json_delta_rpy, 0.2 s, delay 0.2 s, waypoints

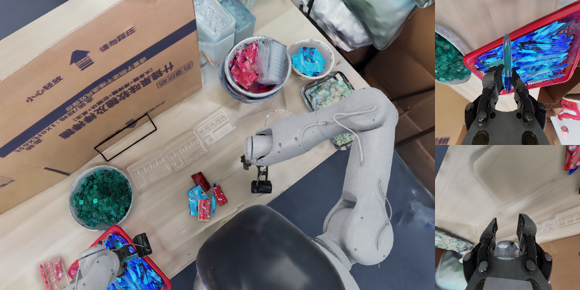R 311 -244 91, 1 0 -100, 59 81 0, 42. L 303 318 133, 0 0 -100, -98 22 0, 14. Camera 191 10 1306, 20 -15 -97, -59 -80 0

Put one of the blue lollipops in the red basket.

{"right": {"position": {"x": -9.8, "y": 68.7, "z": -6.4}, "rotation": {"roll": 0.1, "pitch": 0.5, "yaw": 11.7}, "grip": 0.36}, "left": {"position": {"x": 3.2, "y": 39.7, "z": -20.7}, "rotation": {"roll": 0.1, "pitch": 0.0, "yaw": 0.9}, "grip": 0.00}}
